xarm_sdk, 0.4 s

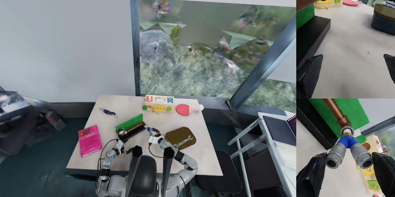R 373 -30 164, 73 60 -32, 57 -28 77, 58. L 293 136 84, 66 -72 -22, -69 -70 19, 83. Camera -89 -6 1034, 69 3 -72, 8 -100 4
right.set_servo_cartesian([372.7, -29.9, 163.9, 112.7, -33.2, 116.4])
right.set_gripper_position(595)
left.set_servo_cartesian([293.2, 135.8, 83.8, 139.7, -73.2, -5.7])
left.set_gripper_position(850)

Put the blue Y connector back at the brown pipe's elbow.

right.set_servo_cartesian([370.9, -27.1, 163.9, 110.3, -24.1, 120.1])
right.set_gripper_position(489)
left.set_servo_cartesian([293.2, 135.8, 83.9, 139.6, -73.2, -5.7])
